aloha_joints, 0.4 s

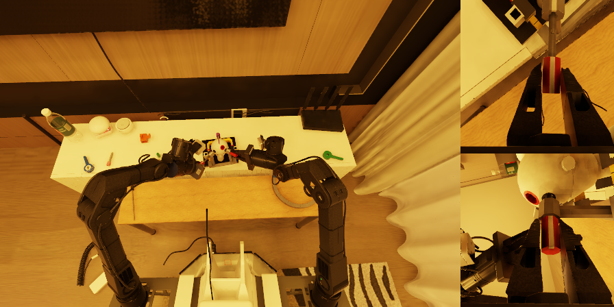R joints 24 108 -66 -37 37 69, 446 -34 157, 38 88 -30, -24 -22 -94, 15. L joints -36 94 -75 12 10 13, 400 105 156, 43 -37 -82, -61 -79 4, 15. Camera 34 -14 982, 45 0 -89, -1 -100 0
[-0.631, 1.643, -1.302, 0.218, 0.171, 0.223, 0.14, 0.412, 1.884, -1.151, -0.643, 0.650, 1.209, 0.15]

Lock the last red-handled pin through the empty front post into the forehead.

[-0.630, 1.659, -1.327, 0.232, 0.170, 0.220, 0.00, 0.412, 1.884, -1.151, -0.643, 0.650, 1.209, 0.00]
